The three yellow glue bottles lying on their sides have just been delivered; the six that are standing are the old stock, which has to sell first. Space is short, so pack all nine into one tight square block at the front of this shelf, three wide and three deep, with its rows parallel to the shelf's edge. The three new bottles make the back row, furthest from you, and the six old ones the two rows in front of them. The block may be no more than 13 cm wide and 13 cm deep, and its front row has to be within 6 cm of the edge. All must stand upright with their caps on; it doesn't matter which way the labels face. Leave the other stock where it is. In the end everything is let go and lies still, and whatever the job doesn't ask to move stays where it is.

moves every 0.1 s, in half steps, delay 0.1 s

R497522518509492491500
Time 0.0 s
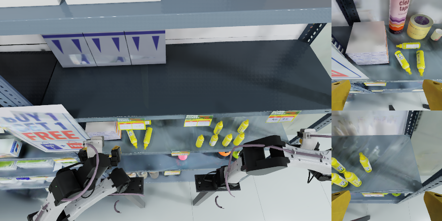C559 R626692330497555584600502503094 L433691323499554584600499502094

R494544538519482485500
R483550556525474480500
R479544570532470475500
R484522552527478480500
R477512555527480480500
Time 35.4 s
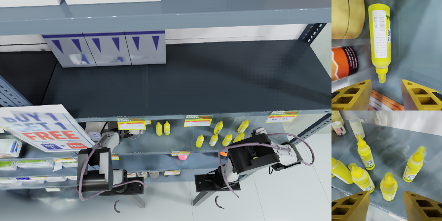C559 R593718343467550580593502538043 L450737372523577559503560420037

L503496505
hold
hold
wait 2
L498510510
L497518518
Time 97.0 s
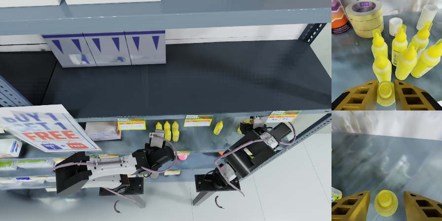C559 R600723369481551584598502520034 L488723346512551585599501486020

R500500500500500500484 L500500500500500500510
R500500500500500500491
R500500500500500500491
R500500500500500500491
R500484500 L500484498
R500468500 L499470494
R478466488498500498490 L500460472
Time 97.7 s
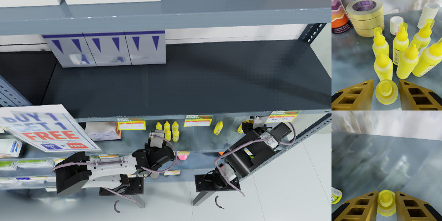C559 R600723369481551584598503520020 L487724345510552585599504486031

R457466479499502492490 L505450452504498488500
R440462472500502488490 L495454457507498483500
R429468465497502491490 L482458473508496477500
R431470463495504491490 L470462483506498477500
R455476475497504491490 L478476488504498484500
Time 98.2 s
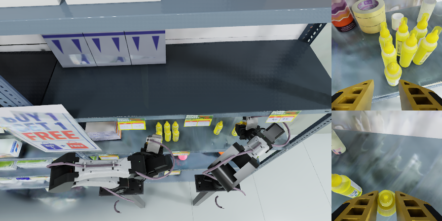C559 R588719363482555582598502521020 L483719337512553584599504484031

R455480475499504494490 L466490495503498492500
R444488469497504495490 L452498499
R429488463495502495490 L437500500
R449486474497502493490 L451498503
R451490478 L451504503501498504500
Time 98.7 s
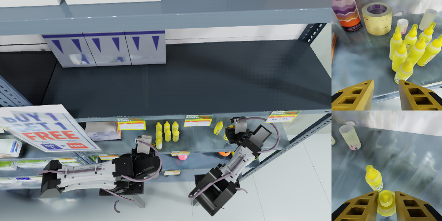C559 R575716357483557580598499522020 L475716336515550585599497485031

R441496477496502497490 L445510500499500508500
R427494474496500499490 L437508500499498506500
R452492482 L456506499
R456498485496506501490 L480508499499504506500
R448504486496504501490 L494510497499504508500
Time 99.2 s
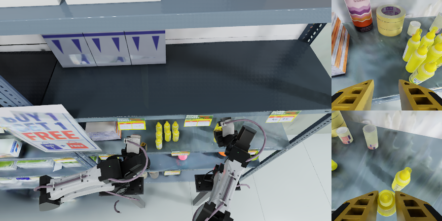C559 R560714353479558579596496528020 L465715337512549586599497488031

R444506483496502501490 L496508497497504506500
R448502486495506503490 L496506497
R448500486497508504490 L496506497
R465498491499510504490 L496506497
R468494495501512504490 L498504500
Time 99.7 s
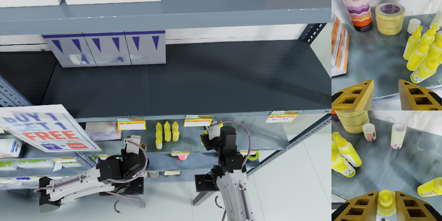C559 R542716349468561573591498541020 L464716337513550586599498486031

R460490498506510503490 L498504500
R460490498506508503490
R462494498503512505490
R458494499504512503490
R446492496505508505490
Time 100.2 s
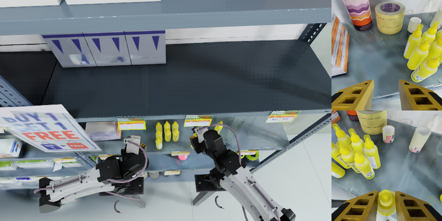C559 R529716346461560570588500548020 L464717337513551585599499486031

R446492498507510505490
R446490498509510505490
R444492497509510505490
R463490502510512504490
R462494510511512506490
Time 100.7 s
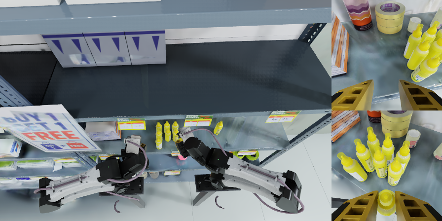C559 R512717341455559567583501555020 L464717337513551585599499486031

R459494514513510506490
R458500512514508504490
R468508509512506500490
R480504509510508500490
R489500517508508501490
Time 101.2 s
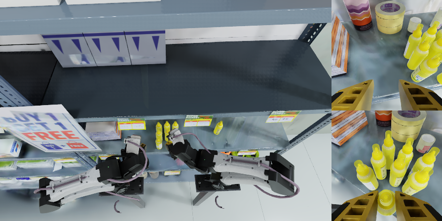C559 R501720341453555569583500556020 L464717337513551585599499486031

R495500521508508501490
R496500524506508501490
R499502522504506499490
R501502522506506499490
R499500522506506499490
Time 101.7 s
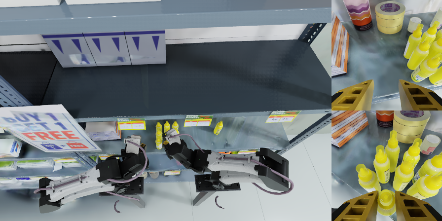C559 R498722343453553571583501555020 L464717337513551585599499486031

R499502520504504499490
R501500518504504499490
R504500515
R504500511
R507500509
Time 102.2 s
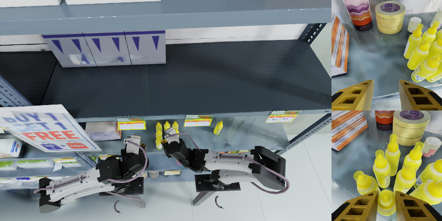C559 R496723345453552572584501554020 L464717337513551585599499486031

R507500509
R507500509
R507500509
R507500507
R505500505
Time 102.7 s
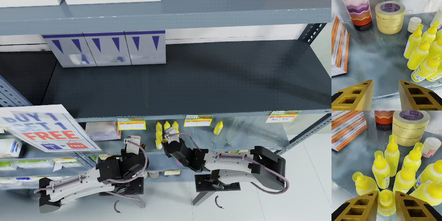C559 R496723345453552572584501554019 L464717337513551585599499486031

R506500503
R504500503
R504500503
R504500503
hold
R502500500500502498514
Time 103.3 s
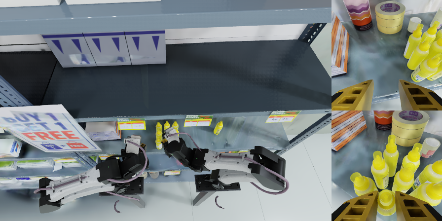C559 R497723345454552572584500554019 L464717337513551585599499486031

R502500500500502498513
R500498500500500500509
R496490501
R494492499
R494492499
R498478498
R501464496
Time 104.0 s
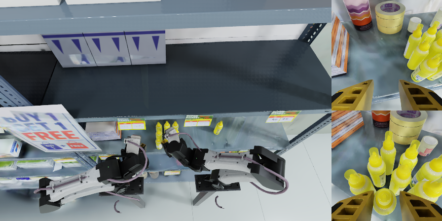C559 R498724346456553573585497553031 L464717337513551585599499486031

R512458476
R517454458503500509500
R538454461498504510500
R558456479494512513500
R546460493496512516500
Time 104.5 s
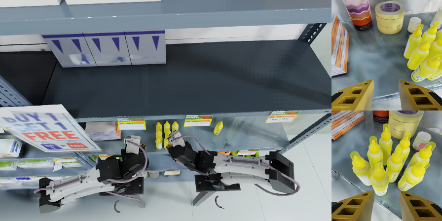C559 R506721339458557571584494554031 L464717337513551585599499486031

R543464509496514516500
R557478523495516509500
R564482528495516509500
R563486524495512507500
R564498520494508501500
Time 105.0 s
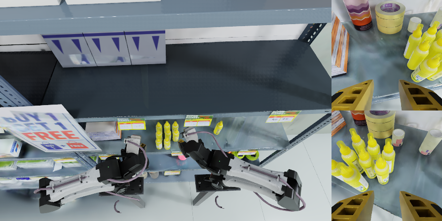C559 R520716343465556575591501541031 L464717337513551585599499486031

R560504517494506499500
R558506515492506497509
R561508513493504495509
R551506510493502495500
R547498511494500497505
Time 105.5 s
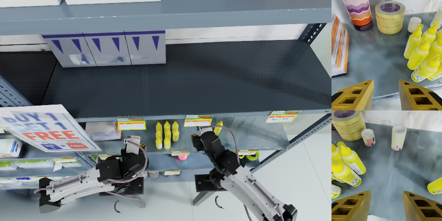C559 R538716350480558579597501524040 L464717337513551585599499486031

R549494512494502497505
R541488512496500499500
R540482514498498500500
R542480519496498501500
R542480519498498500500
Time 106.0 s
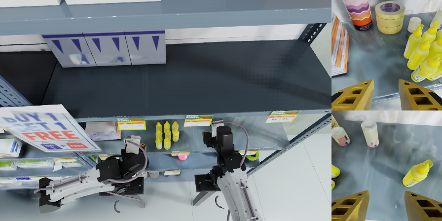C559 R554717353493563578600498510044 L464717337513551585599499486031

R518480515500492502500
R509482518504490503500
R511484522504492503500
R513486522503496505500
R511486520503496505500
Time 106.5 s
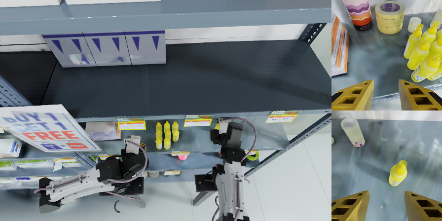C559 R562718355498566575600498505044 L464717337513551585599499486031

R507482517503496505500
R505482517504496503500
R503480517506496503500
R505482517506496503500
R507482517506498503500
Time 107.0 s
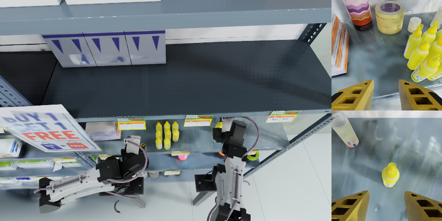C559 R566719357499567574600499502044 L464717337513551585599499486031

R504482515506496503500
R498480512506496503500
R494478511506494503500
R492476511508494503500
R492478511508494503500
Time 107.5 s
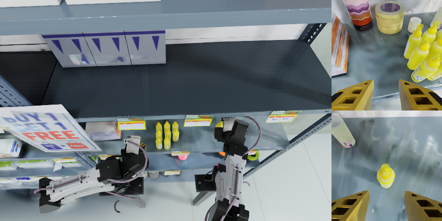C559 R567720358500568574600500501044 L464717337513551585599499486031

R492478511506494503500
R493482509506496501500
R495490505
R496498501
hold
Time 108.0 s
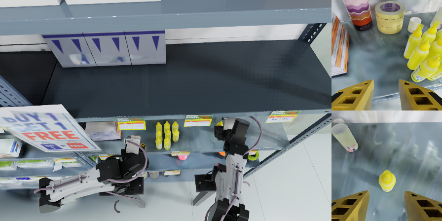C559 R567717359498566576600500503044 L464717337513551585599499486031

hold
R500510514
R500518524
R498532524
R498542514490502502500
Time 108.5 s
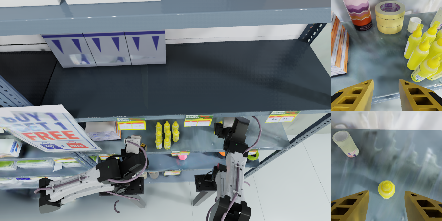C559 R567716363497562578600499505044 L464717337513551585599499486031

R501544508490504502500
R502544502490506502500
R502546500490506502500
R502544500490506502500
R502544500490506502500
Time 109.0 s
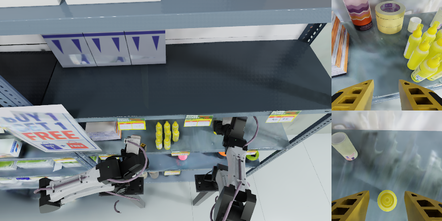C559 R567718368496563578600500505044 L464717337513551585599499486031

R501542496490504502500
R501538492490504500500
R500536488490504500500
R500534486490504500500
R502532486492504501500
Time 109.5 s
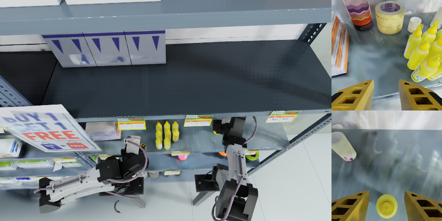C559 R567720369496563578600500505044 L464717337513551585599499486031

R502532486492504501500
R502532486492504501500
R502524490492504501500
R501514494496504501500
R501508496
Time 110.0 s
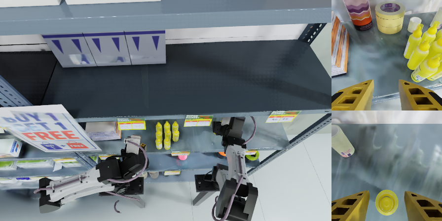C559 R567723368497565576600500504044 L464717337513551585599499486031

R500504498
hold
hold
hold
R500498500500500500466
R500498500500500500466
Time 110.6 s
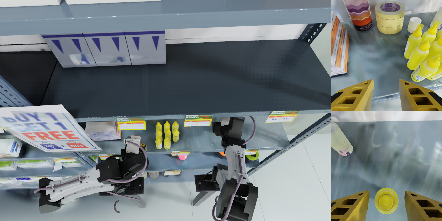C559 R567724367497566575600501503035 L464717337513551585599499486031

R500498500500500500483
R500498500500500500489
R500498500500500500489
R500498500500500500490
R500484500
R500466500
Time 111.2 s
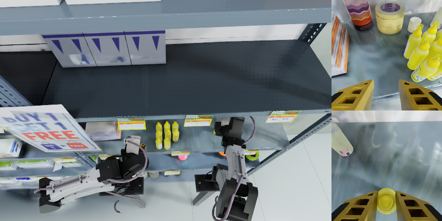C559 R567724367497566575600501503021 L464717337513551585599499486031

R479456491504494499490
R460446486510490498490
R443440479516486499490
R439442474518486501490
R442446473518486501490
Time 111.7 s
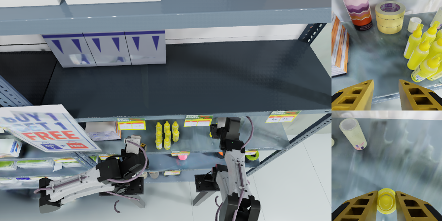C559 R559720362491567574599501511020 L464717337513551585599499486031

R442460469518486503490
R441474462514486504490
R438488458512486504490
R462502470506494503490
R465504476502496502490
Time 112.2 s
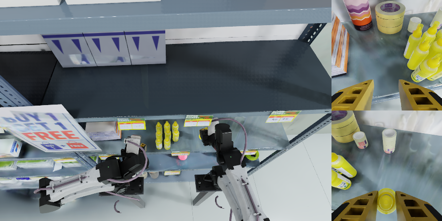C559 R543714353476559577596501529020 L464717337513551585599499486031

R457506475500492502490
R442506471500486502490
R439506474498490500490
R439506478496492497490
R438506484494494497490
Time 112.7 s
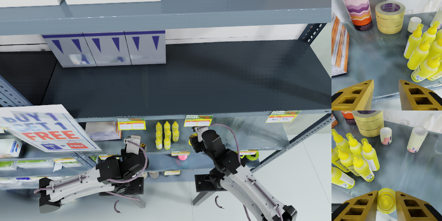C559 R529716346463560571590502544020 L464717337513551585599499486031

R462494498
R459488502502502500490
R453486505504500501490
R445488502502496500490
R453484505502498500490
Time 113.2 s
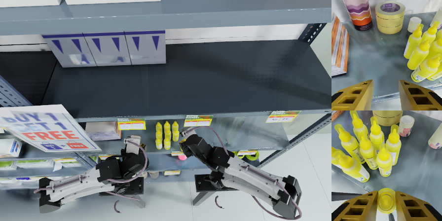C559 R518721342461567564585500552020 L464717337513551585599499486031

R464476509503500505490
R471480516505502505490
R479488521505502505490
R482492522505502505490
R487496518
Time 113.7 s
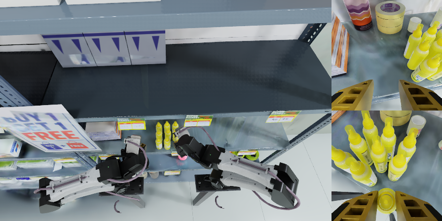C559 R511722342461568562584499554020 L464717337513551585599499486031

R489500517
R491504517
R491508517
R494508513
R499508508
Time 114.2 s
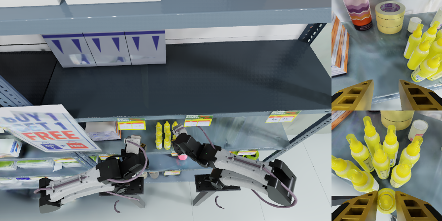C559 R508722345460566563585500553020 L464717337513551585599499486031

R501506506
R503502507
R503502507
R503502505
R501502504
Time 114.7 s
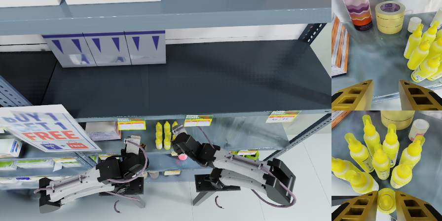C559 R508723345460566563585500553020 L464717337513551585599499486031

R501500504
hold
hold
hold
hold
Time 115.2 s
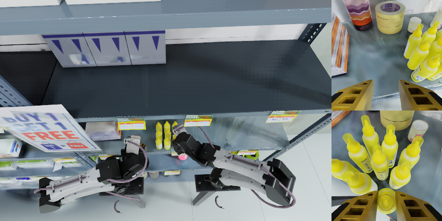C559 R508723346460566564584499554020 L464717337513551585599499486031

R500500500500500500514
R500500500500500500512
R500502500500500500508
hold
hold
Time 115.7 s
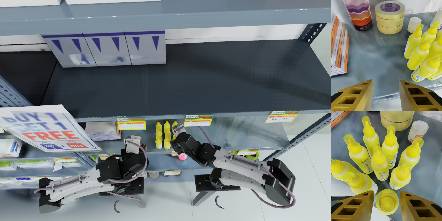C559 R508723346460566564584500554032 L464717337513551585599499486031

hold
R500488498
R501474496
R512468476
R516452462505500507500
R508450473506502511500
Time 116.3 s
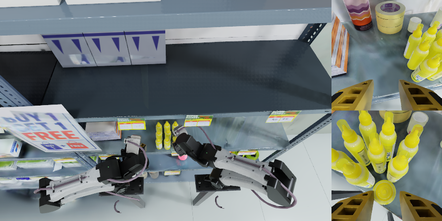C559 R511724343463570561584496555032 L464717337513551585599499486031

R521432457506506513500
R541418433505508509500
R527418454509510518500
R505428495512516526500
R502456512507518517500
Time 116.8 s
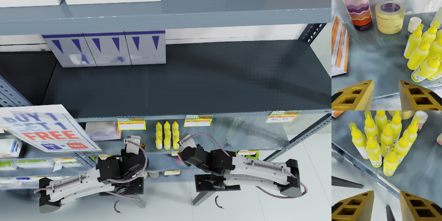C559 R517716330460569560581496558032 L464717337513551585599499486031

R503472509505510509500
R499472504505506509500
R497472504503504509500
R497478504503504507500
R500486502
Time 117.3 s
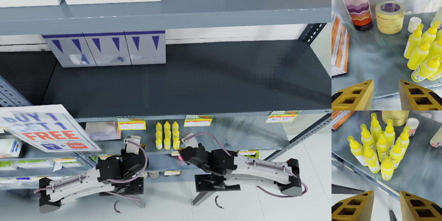C559 R517713332460566564584499554032 L464717337513551585599499486031

R502494500
hold
hold
hold
hold
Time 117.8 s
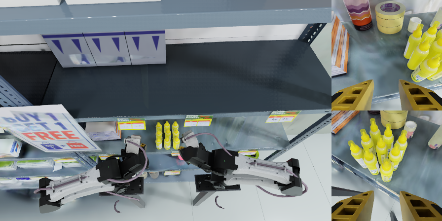C559 R518712332460565565585499553032 L464717337513551585599499486031

hold
hold
hold
hold
hold
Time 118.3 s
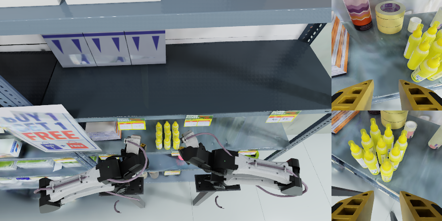C559 R517712332460565565585499553032 L464717337513551585599499486031

hold
hold
hold
hold
hold
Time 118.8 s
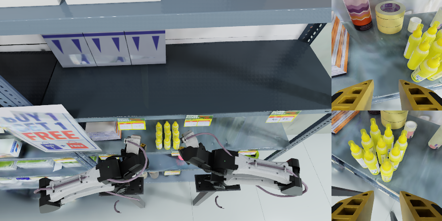C559 R517712332460565565585499553032 L464717337513551585599499486031

done
